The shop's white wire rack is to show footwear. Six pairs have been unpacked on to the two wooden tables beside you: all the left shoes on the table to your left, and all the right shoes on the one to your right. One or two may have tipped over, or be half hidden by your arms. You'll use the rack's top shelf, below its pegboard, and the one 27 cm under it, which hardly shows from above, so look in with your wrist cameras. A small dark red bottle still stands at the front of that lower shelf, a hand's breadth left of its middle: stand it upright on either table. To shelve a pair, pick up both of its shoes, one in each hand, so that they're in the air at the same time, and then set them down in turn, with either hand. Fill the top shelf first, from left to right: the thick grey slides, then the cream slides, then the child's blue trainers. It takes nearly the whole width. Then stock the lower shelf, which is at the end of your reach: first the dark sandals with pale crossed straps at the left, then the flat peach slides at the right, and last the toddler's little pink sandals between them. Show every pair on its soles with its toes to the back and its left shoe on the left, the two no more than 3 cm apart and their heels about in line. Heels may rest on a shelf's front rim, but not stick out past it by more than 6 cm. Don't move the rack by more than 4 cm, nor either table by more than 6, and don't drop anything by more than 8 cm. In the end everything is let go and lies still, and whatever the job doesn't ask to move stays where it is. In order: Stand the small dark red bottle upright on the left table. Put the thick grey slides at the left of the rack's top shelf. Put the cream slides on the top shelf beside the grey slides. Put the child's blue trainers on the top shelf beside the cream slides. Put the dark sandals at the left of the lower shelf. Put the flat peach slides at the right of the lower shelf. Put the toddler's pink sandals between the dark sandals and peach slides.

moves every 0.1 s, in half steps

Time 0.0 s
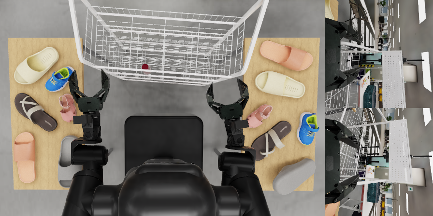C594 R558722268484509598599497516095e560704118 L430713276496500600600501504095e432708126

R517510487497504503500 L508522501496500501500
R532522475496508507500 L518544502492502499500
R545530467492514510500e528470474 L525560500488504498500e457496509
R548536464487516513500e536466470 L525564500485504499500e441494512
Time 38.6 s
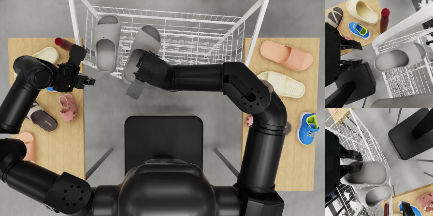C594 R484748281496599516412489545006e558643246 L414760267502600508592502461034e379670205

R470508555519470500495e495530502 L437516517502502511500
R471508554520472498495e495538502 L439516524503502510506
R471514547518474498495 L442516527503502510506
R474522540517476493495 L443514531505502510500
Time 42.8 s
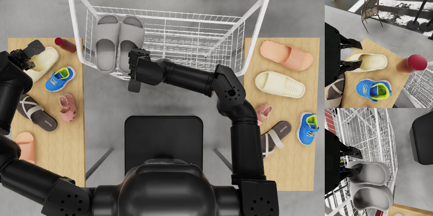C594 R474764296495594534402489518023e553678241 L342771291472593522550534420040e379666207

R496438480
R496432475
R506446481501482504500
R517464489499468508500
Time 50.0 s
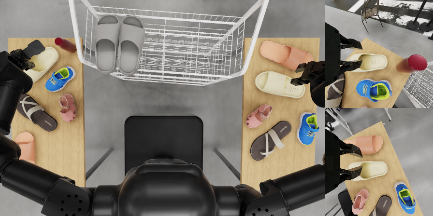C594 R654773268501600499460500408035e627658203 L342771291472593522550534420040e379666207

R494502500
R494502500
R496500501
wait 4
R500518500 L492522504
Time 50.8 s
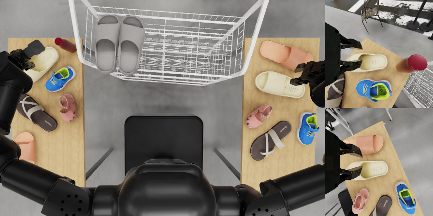C594 R653774268501600500461500408035e626659203 L341771292472593522550534420040e379667208

R500536500 L485544507
R501548496500498500500 L482560509
R506552496 L479562512
R506548496 L480552508
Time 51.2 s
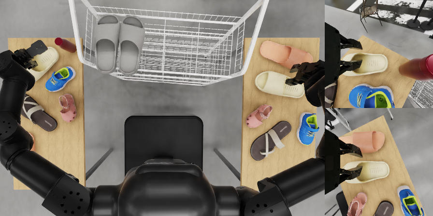C594 R653783268500600500462500408035e623664207 L339783294473594522549534420040e386675214

R505542498 L481540506
R505532498 L484526503
R503526497 L491518501
R504512499500500500464 L494508500500498500460
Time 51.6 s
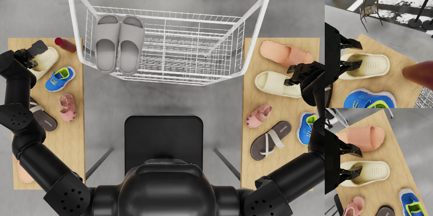C594 R653789268501600500462500408035e620669210 L336787295472593522549534420040e392681219

R503504499500500500464 L500504500500498500460
R502500501500500500474 L502502501500500500471
R501500498500500500493 L506504502500500500490
R501500498500500500494 L506504502500500500491
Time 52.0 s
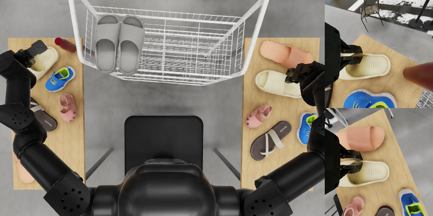C594 R653790268501600499462500407006e620669211 L335787295471593522550534421009e393681219

R503500499500502500494 L506504502500500500492
R503500499500502500495 L506504502500502500492
R503484499 L506488502
R502468501 L506474502
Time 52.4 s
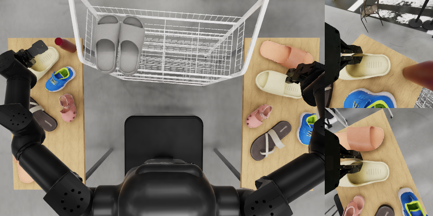C594 R653789267501600499462499408006e621669210 L336787295471593522550534420008e392680219

R501456503 L501458503
R497454503 L499450502
R497452503 L497448501
R495450502 L499448502
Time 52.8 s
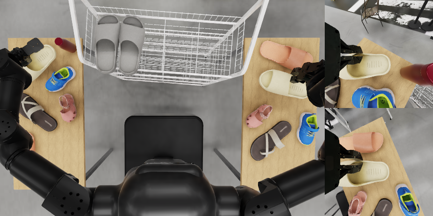C594 R654780267501600499461500408006e625662206 L336778295472593522550534420008e385673214

R495470502 L500468500
R496492505 L497488501
L496498499
L494496498
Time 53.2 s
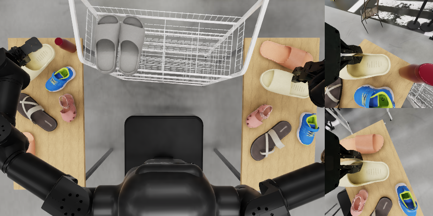C594 R654776268501600500461500408006e626660204 L337775295472593522549534420008e383670213

L494496498
L494496498
L492496499
L496498499
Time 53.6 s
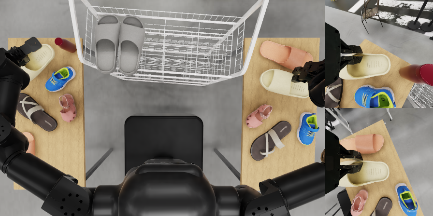C594 R653776268501600500461500408006e626660204 L336774295472593522549534420008e383670213

hold
hold
hold
hold
L505478491492502499493
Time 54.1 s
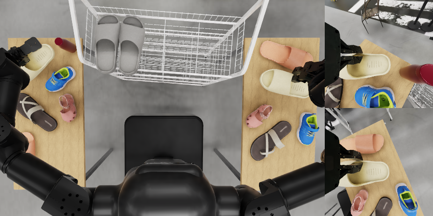C594 R653776268501600499461500408006e626660204 L336774295471593522549534420008e383670213

L513458481486506497493
L523446482482512498493
L533448477477514499493
L549456481478514497493
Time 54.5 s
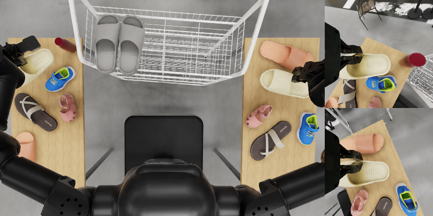C594 R653776268501600499461500408006e626660204 L341763289474596509543520412008e380664210

L556466479478514497493
L563478477480516497493
L565484478482518498493
L564492473481518500493
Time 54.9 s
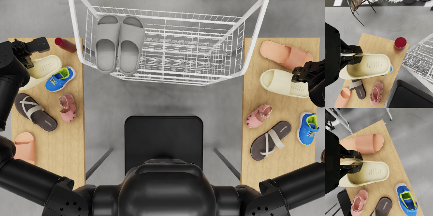C594 R653776268501600499461500408006e626660204 L353759284475597497533505406008e379660209

L566494474481516500493
L567496472484516499493
L567496477485518499493e498504495
L567496472486518497493e496506492
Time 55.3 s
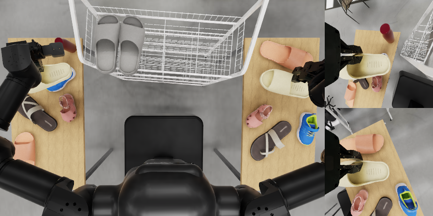C594 R653776268501600499461500408005e626660204 L366757278474596488521494402008e379660209

L567498470489516496493
L565496470488516498493
L565496470488518498493
L565494471491518497493
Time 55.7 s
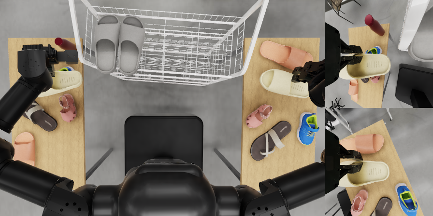C594 R653776268501600499461500408005e626660204 L379757272474595483510485402008e378660208

L565494471493516496493
L566492474494516494493
L568492475494516494493
L567492477496516494493
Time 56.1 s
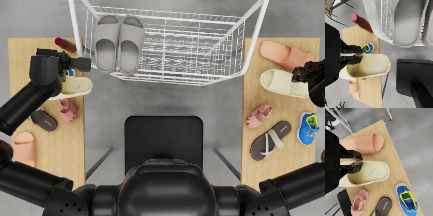C594 R653776268501600499461500408005e626660204 L392755267475595482498481402008e378659208

L567492477496516492493
L568490481498516493493
L567488483498516493493
L572488489498516493493
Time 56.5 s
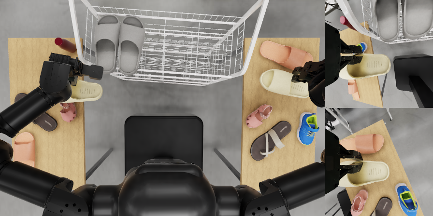C594 R653776268501600499461500408006e626660204 L405753263478596483486480403008e378659208

L573486491499516491493
L572486493499518491493e507510511
L570486492499518491493
L575488492499520491493
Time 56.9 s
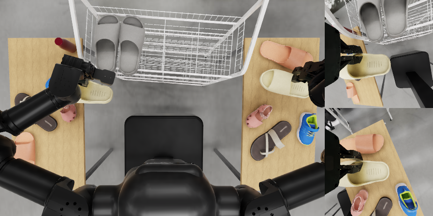C594 R653776268501600499461500408006e626660204 L419750262482597485474481405008e380660211

L572486493498520493493
R477494492492502497495 L572486495496520492493
R455490484484504497495 L572484495497520490493
R436486482484504499495 L571484497499520491493
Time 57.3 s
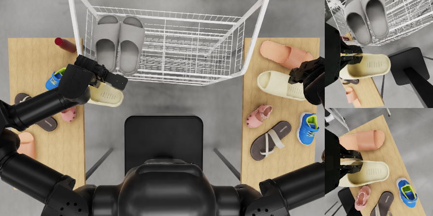C594 R648775265502600492459493409006e626658205 L433747261485598486460481410008e383660216

R439484475482504496495 L571484497498520493493
R439484469483504494495 L570482499498522493493
R438484470486504493495 L569482502498524493493
R437486468487504494495 L568484506500524494493
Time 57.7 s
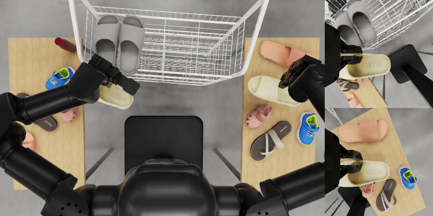C594 R637772258507598480454485413006e625655206 L448744261488598487445483418008e388660222

R438486466489504496495 L568484513503524492493
R439490462491502497495 L566484518504526493493
R441492463495502496495 L566484525504528495493e534486537
R438494464497502497495 L562486530506528496493e538484536
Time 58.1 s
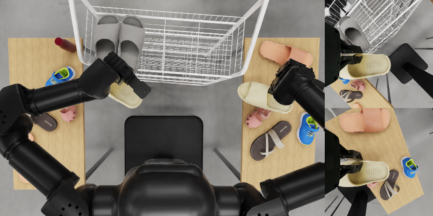C594 R625770250509596473451481415006e625654207 L461741264491599492429488430008e394659229

R440492467497502497495 L559486533508528496493
R437488474501502498495 L559488533506530496493
R432486481504502499495 L560488535506530496493
R431486485506504502495 L557488538508528496493
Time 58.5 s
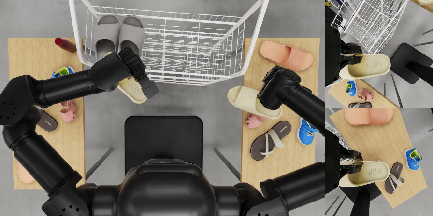C594 R612768245510596474448483416006e625654207 L473739271493600499416493447008e402658235

R433486486505504504495 L559490537508530494493
R433484492507504504495 L559494537508530494493
R434484496509506503495 L559496539508528494493
R434482503513508505495 L559498537506528494493
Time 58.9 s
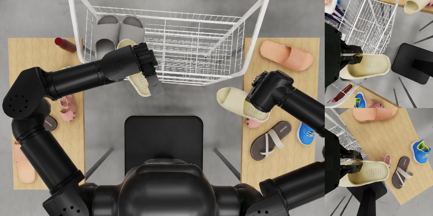C594 R598765243506598479444486418006e625655207 L486738278498600506406500467008e410657240

R434480509513508506495 L559500537506528494493
R436480514514510509495 L559504537506530494493
R437480518516510508495 L559506537507530492493
R438482521516514508495 L557512538507530492493
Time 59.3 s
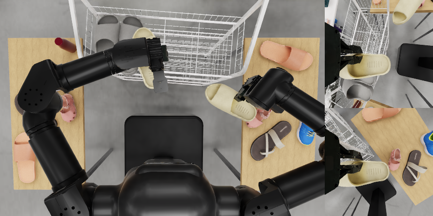C594 R584761245500599489438491422006e624657207 L498739285505599511401507489007e419657244

R439484524516516508495 L555516536505530491493
R442486533517518506495 L548528533503530491493
R443488536517522506495 L541540535501528490493
R469494523509514503495 L521552532497524490493
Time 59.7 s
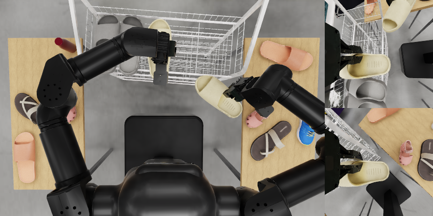C594 R573759251495600501429497429006e624659208 L508744291515598511401514510007e428659246

R496498507 L505558529494522492493
L488562523497510497493e532536498
L485556514e516536495
Re499486504 L492542504
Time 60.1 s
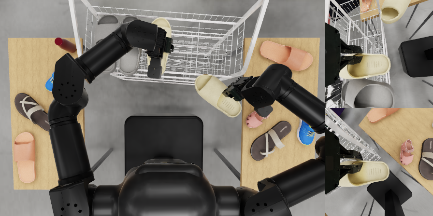C594 R572759251494600501428497431006e623659209 L506757296519598508403517519007e435665247

Re499484504 L497530503
L495528502
L494526500
L496520499
